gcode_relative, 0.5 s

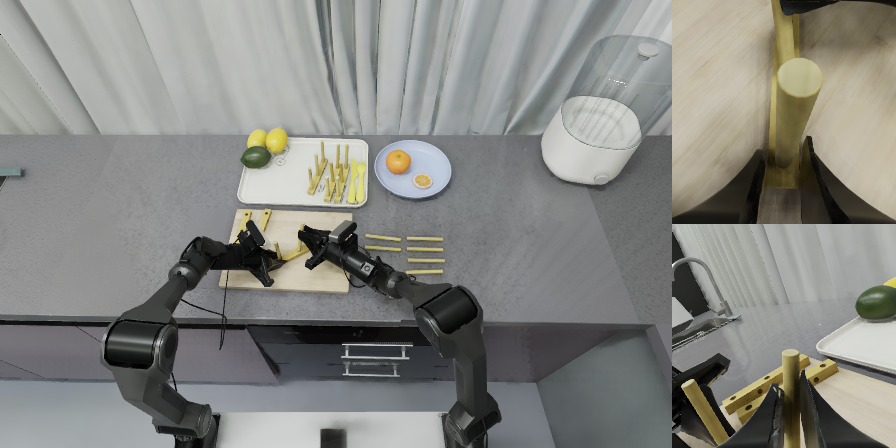R 403 61 95, 56 83 0, 78 -53 -32, 8. L 363 132 34, 35 -58 -73, -86 -51 -1, 18. Camera -137 -38 942, 56 2 -83, 0 -100 -3

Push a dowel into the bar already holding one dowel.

T1 G91 G1 X0.0 Y-0.1 Z-0.5 A0.0 B0.0 C0.0 S0.0
T2 G91 G1 X0.0 Y0.0 Z0.0 A0.0 B0.0 C0.0 S0.0
